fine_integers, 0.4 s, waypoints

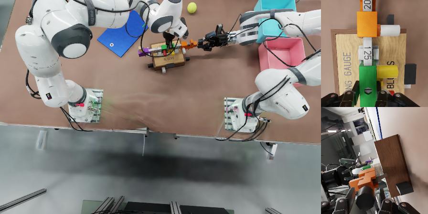R 396 -216 108, -24 97 0, -30 -7 -95, 42. L 347 -7 132, 0 1 -100, -97 -24 0, 28. Camera -246 9 1035, 22 1 -98, 6 -100 0
39563,-21555,10765,-15853,549,4417,4163,34717,-733,13226,-24759,19290,82,2849

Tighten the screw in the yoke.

39890,-21907,10912,-15473,-2191,1693,4106,34726,-728,13221,-24777,19258,92,0
